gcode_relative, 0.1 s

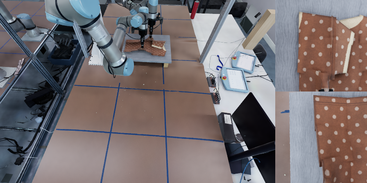R 388 -37 175, 0 -14 -99, 3 99 -14, 12. L 461 116 179, -1 -14 -99, -1 -99 14, 11. Camera 418 -1121 1002, -4 57 -82, 100 7 0

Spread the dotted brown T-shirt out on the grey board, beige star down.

T1 G91 G1 X-0.1 Y5.0 Z0.8 A-0.9 B0.1 C0.0 S0.0
T2 G91 G1 X-0.4 Y5.4 Z0.4 A-1.0 B0.0 C0.0 S0.0
